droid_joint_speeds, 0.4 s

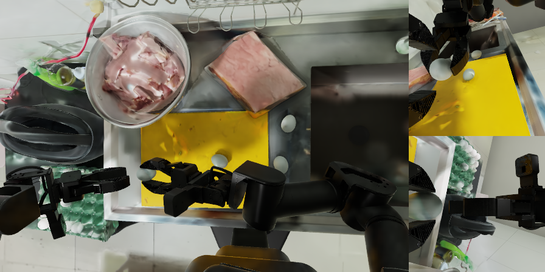R joints -29 -14 76 -130 -11 49 11, 187 289 365, 6 93 -36, 97 3 24, 40. L joints 101 60 87 -119 -91 -58 57, 182 341 391, 13 -85 -51, 20 53 -82, 61. Camera 299 7 1081, -1 16 -99, 1 -99 -16

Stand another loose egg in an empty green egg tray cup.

[0.00, 0.00, 0.00, 0.00, 0.00, 0.00, -0.01, 0.68, 0.00, 0.02, -0.04, -0.03, 0.06, 0.04, -0.10, 0.41]
